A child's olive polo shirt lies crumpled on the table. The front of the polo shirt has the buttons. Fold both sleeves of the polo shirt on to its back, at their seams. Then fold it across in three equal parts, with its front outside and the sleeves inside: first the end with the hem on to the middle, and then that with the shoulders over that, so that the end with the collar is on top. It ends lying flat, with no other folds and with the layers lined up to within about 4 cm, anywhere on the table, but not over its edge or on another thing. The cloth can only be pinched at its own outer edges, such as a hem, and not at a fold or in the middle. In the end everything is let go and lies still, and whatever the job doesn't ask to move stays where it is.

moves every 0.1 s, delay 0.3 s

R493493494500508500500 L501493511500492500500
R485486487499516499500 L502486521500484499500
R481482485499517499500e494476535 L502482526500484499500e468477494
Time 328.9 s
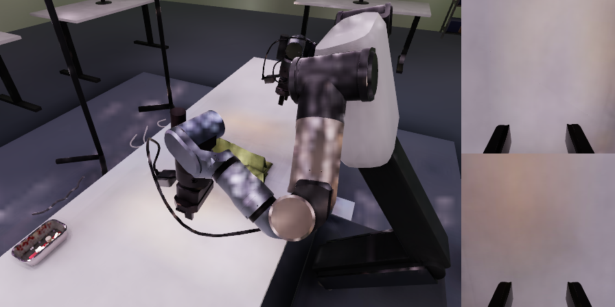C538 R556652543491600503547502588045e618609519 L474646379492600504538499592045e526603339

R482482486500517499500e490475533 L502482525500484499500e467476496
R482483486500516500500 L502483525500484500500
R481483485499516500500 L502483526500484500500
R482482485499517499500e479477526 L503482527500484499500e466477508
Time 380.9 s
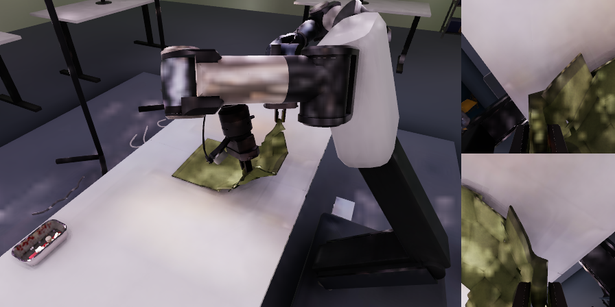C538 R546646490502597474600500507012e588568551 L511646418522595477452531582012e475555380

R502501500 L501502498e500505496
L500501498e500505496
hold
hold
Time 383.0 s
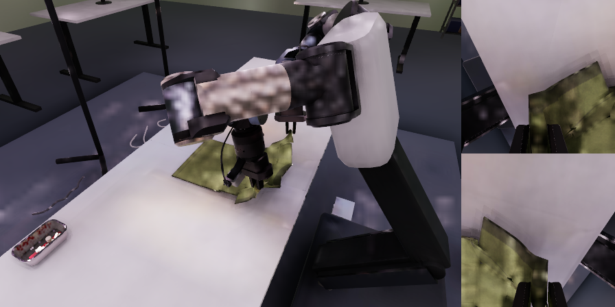C538 R558658487508598482598490485012e590577549 L520657411521597484431526568012e477566372

R511510498503505497500 L511510494500495501500e505516491
R510511498503506497500 L511511493500495501500e506517490
R509509498502505497500 L509508495501495500500
R508509498502504498500 L509508496501496500500
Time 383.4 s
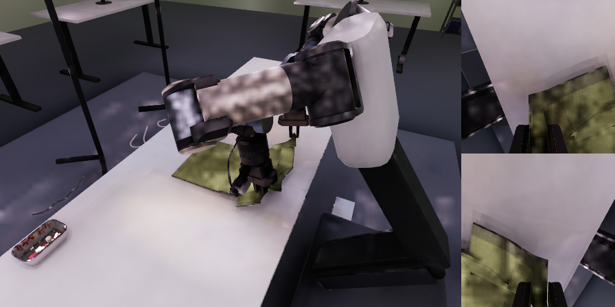C538 R562661487509598484597487478012e591580548 L523661409520597487425524562012e478569370

R509511498502504498500 L509510495500495501500
R510512498502504498500 L511511494500495501500
R510512498502504498500 L510511494500496501500
R510512498502504498500 L510512494500496500500
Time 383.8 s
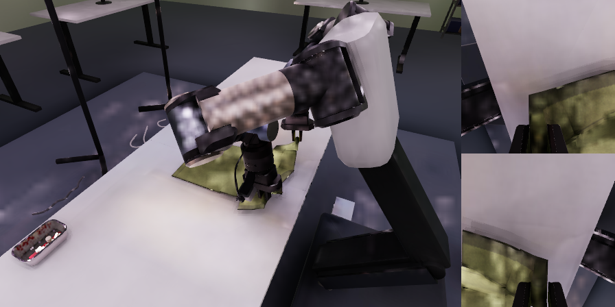C538 R565665486512598487594485471012e592584546 L526665407519598489421522557012e480574367

R510512498502504498500 L510512494500496500500e509516491
R506508499502503498500 L507508496500497500500e508513491
R505508498501502498500 L507508497500497501500
R506511498501503499500 L506510498500497501500
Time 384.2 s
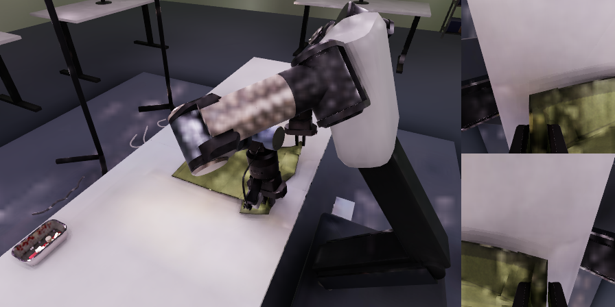C538 R569670485513598489592484465012e593587544 L529670405518598491417520552012e482578366

R508513497502503499500 L509512496500497500500
R508513497502503499500 L508513496500497501500
R507513497502503499500 L509513495500497501500
R508513497501503499500 L509513495
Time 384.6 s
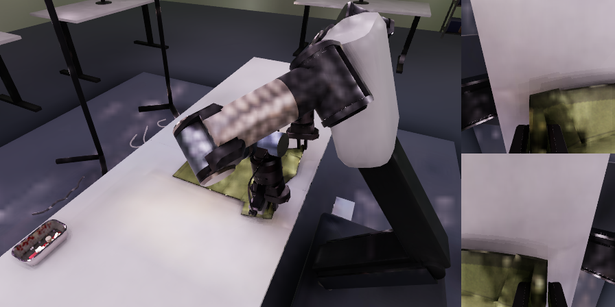C538 R571674484514598490591483461012e594590543 L531674404517598492415519548012e485583363

R508513496501502499500 L509512495499497500500
R506510498 L507509497e510512493
R503505499501501499516 L504504498500499500516e507508493
R500502500501501500516 L501502500500499500516
